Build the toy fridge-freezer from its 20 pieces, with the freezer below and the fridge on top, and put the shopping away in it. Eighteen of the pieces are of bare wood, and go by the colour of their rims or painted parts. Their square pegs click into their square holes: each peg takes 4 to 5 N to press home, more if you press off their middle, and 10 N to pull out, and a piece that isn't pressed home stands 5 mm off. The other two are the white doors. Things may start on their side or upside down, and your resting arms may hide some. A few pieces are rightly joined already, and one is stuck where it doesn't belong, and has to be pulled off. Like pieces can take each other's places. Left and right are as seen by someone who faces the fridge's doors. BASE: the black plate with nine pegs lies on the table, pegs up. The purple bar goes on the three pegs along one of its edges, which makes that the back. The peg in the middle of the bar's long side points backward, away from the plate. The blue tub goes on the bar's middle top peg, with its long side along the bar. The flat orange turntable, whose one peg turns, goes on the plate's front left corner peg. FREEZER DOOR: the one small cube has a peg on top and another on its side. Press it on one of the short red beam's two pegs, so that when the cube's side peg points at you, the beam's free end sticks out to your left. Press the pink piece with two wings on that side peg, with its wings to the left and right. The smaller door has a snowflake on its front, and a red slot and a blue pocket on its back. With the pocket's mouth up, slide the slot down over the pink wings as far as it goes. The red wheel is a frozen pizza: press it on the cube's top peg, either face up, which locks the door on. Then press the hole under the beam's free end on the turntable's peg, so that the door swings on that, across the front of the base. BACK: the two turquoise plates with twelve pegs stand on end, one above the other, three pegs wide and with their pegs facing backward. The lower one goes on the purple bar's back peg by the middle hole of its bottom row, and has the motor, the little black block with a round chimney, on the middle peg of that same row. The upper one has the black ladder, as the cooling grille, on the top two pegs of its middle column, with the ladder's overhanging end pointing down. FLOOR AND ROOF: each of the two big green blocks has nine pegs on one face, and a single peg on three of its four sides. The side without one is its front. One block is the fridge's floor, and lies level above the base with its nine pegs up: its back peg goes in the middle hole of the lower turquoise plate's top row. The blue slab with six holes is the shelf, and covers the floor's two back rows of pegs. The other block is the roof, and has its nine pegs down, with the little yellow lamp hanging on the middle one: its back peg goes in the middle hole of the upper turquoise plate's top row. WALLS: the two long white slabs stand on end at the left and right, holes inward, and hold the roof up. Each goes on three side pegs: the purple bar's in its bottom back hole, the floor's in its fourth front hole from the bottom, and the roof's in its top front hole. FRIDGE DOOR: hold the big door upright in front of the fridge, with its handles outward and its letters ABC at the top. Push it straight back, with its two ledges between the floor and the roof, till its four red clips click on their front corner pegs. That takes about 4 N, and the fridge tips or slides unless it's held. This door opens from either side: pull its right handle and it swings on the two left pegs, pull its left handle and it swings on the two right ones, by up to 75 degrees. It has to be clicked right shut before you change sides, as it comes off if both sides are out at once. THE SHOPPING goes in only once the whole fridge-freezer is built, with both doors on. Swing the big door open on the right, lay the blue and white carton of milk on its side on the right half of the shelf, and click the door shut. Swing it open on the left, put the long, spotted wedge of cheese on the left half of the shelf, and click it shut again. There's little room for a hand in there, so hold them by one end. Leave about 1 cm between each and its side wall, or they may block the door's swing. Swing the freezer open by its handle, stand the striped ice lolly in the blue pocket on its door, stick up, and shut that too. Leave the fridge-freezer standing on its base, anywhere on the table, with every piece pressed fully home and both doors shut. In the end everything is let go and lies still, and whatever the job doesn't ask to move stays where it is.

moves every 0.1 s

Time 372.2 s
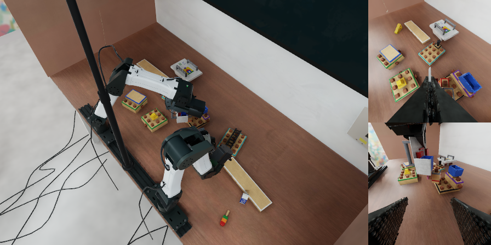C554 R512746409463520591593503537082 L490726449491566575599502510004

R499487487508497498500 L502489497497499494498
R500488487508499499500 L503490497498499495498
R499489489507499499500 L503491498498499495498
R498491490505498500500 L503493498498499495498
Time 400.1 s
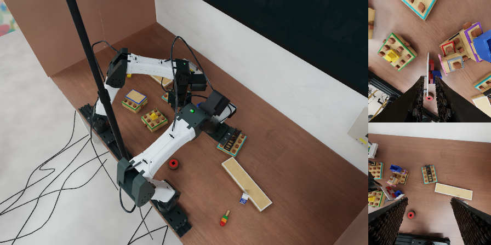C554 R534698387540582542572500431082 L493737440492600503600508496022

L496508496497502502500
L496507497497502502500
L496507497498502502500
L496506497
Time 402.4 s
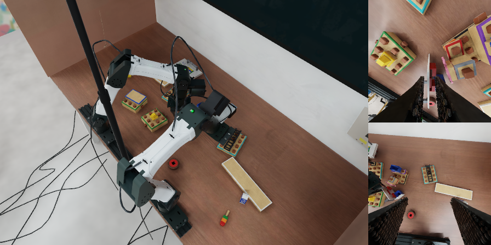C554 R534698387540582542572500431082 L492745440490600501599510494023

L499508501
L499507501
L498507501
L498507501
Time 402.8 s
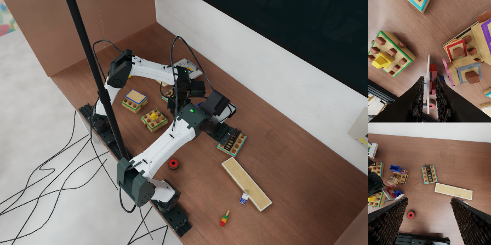C554 R534698387540582542572500431082 L492747439490600501599510493023

L499506501
L499504501
L499502501
hold
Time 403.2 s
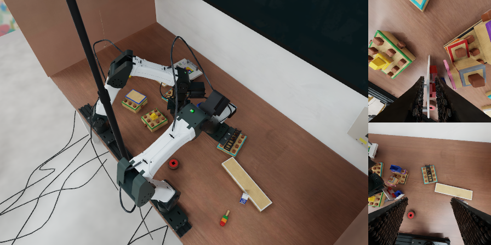C554 R534698387540582542572500431082 L491749439490600501599510493023

hold
hold
L500500500500501500478
L500500499500501500478
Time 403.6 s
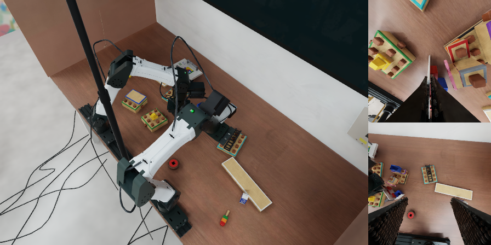C554 R534698387540582542572500431082 L491749439490600501599510493005

L500500499500501499494
hold
hold
hold
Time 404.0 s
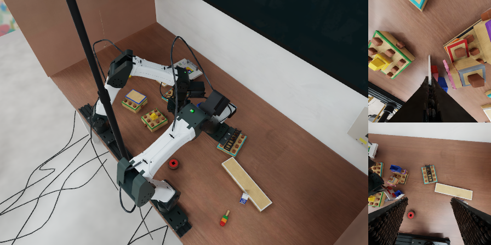C554 R534698387540582542572500431082 L491749439491600500599509493004

hold
R495513506503497506500 L501487500500500499498
R491525512506494512500 L503475500500499497498
R486534519509491517500 L505465501501499496498
R482540521510489521500 L508456502501498494498
R481536521511489520500 L509448503501495492498
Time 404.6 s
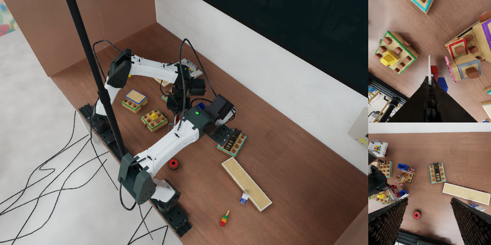C554 R532705392529582549575512435082 L490744439488599500599512493004

R481531520511489519500 L508442504501491491498
R482526517510490516500 L508442505501490490498
R482527517510490516500 L508440506502486489498
R481528517511489517500 L507439506502483488498
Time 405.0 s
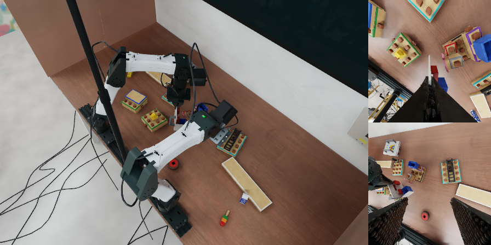C554 R528713398510580560577532445082 L491730441489599500599511501004

R483525513509491515500 L506447505501484489498
R482527514510490516500 L505455506501481488498
R481527517512489517500 L504461507501479488498
R479532519512487520500 L503477508501476490498
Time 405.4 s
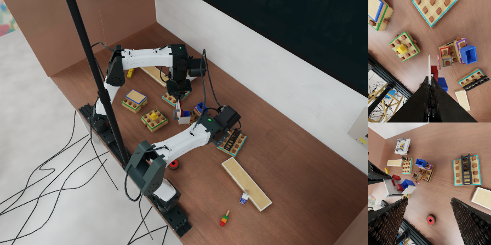C554 R525720404494574567575547454082 L493722444495600500598505518004

R476533518513487522500 L502491508501476490498
R480522511510490516500 L500494505501482492498
R480517509510491515500 L498498501500488496498
R482514510511491513500 L501498500500492496498
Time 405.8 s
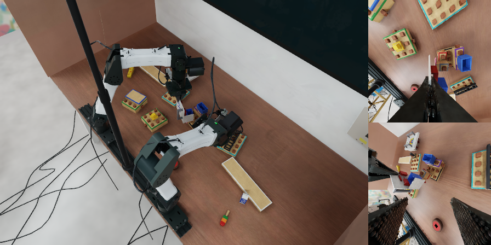C554 R521727410478566572571562465082 L494725446499600500595501532004

R481518509509491513500 L502499500500494496498
R482517505507492512500 L500498500500496497498
R484512505507493510500 L500494500500496497498
R486510505508493509500 L500492500500497497498
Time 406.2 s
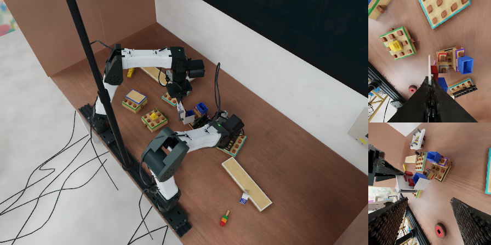C554 R519730413469559575566570473082 L494728446499600500594501534004

R486510505507494508500 L500491500500497497498
R486511504506494508500 L500491500500497497498
R486510503506494508500 L500492500500497497498
R486511503506494509500 L500492500500497497498
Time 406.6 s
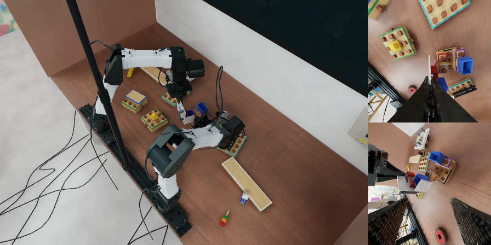C554 R519732416464554576564574478082 L494728446499600500594501534004

R486509502505495508500 L500492500500497497498
R487507499504495506500 L500491500500498497498
R488505497503496505500 L500491500500498497498
R489505497503497504500 L500491499500498497498
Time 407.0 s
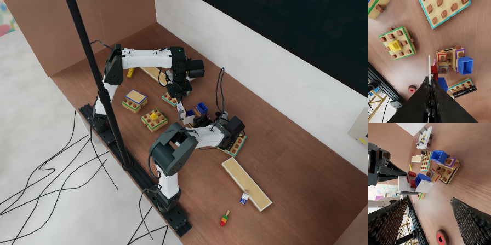C554 R518733417461551577562576481082 L494728446499600500594501535004

R490505497502497504500 L500491499500498497498
R490505496502497504500 L500491499500498497498
R490506496502498504500 L500491500500498497498
R490505496502498503500 L500491500500498497498
R490506496502498503500 L500491500500498497498
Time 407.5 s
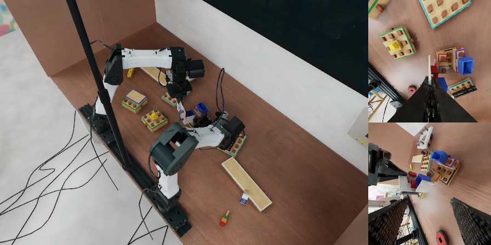C554 R518733417461550577562576482082 L494728446499600500594501535004

R490505496502498504500 L500491499500498497498
R490505496501498504500 L500491500500498498498
R490505496501498504500 L500491500501498498498
R490505496501498504500 L500491500501499497498
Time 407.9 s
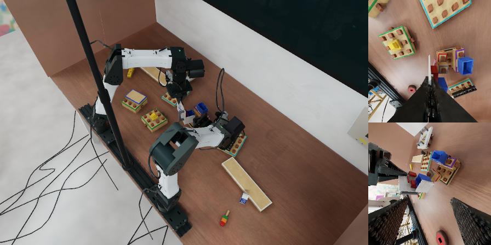C554 R518733417461550577562576482082 L494728446499600500593501535004

R490505496501498504500 L500491500501499497498
R490505496501498504500 L499491500
R490505496501498504500 L500491500
R492503497501498503500 L500491500
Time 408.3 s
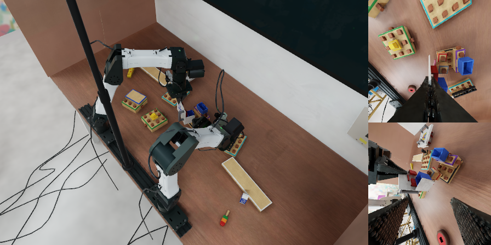C554 R516734416459549577560578482082 L494728446499600500593501536004

R495501498 L500490500
R497501499 L500491500
R498501499 L500491500
R498501499 L500490500
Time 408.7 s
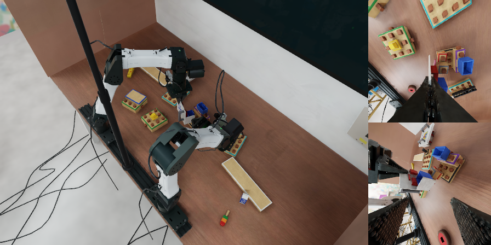C554 R516734416458548577560578483082 L494728446499600500593501536004

R498501499 L500491500
R499501499 L500490500
R499502499 L500491500
R499502499 L500491500
R499501499 L500490500
R499502499 L500491500
R499502499 L500490500
R499502499 L500491500
R499502499 L500491500
R499502499 L500491500
R499502499 L500491500
L500491500
L500492500
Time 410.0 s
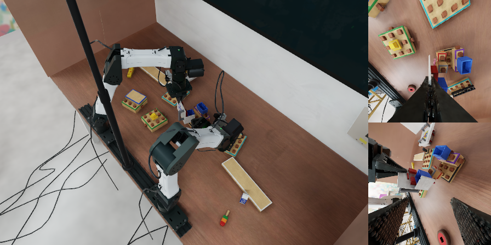C554 R515734416458548577560578484082 L494727446500600500593500536004

L500494500
L500497500
hold
hold
L502510500
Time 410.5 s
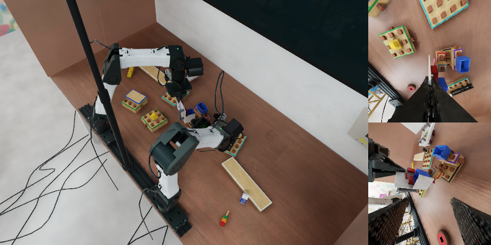C554 R515734416458548577560578484082 L494726446502600500593498536004

L504518500501499500498
L502519500
L500518501
L501518502
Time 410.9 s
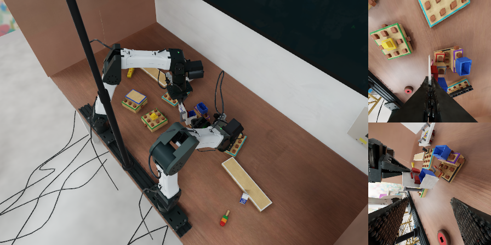C554 R515734416458548577560578484082 L495730446503600500593497537004

L501519503501500503498
L500518503501500504498
L500518503501500504498
L500521504501500504498
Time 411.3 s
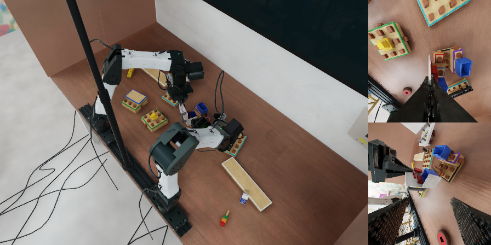C554 R515734416458548577560578484082 L496732446505600500593495537004

L499520504501500505498
L499519503501500505498
L500520504501500505498
L500518504501500504498
